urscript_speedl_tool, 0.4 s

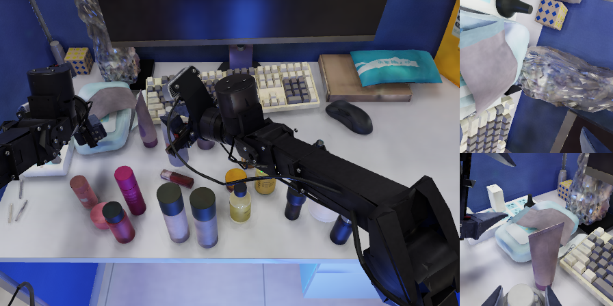R -119 525 490, -80 31 52, 55 1 84, 32. L -311 549 562, -15 49 86, -30 -85 43, 87. Camera 710, -1 80 60, 100 1 0

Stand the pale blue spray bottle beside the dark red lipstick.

speedl(in_tool([-0.005, -0.053, -0.038, 0.70, 0.00, -0.20]), a=5) # right
rq_move(255) # right
speedl(in_tool([0.000, 0.000, 0.000, 0.00, 0.00, 0.00]), a=5) # left
rq_move(0) # left
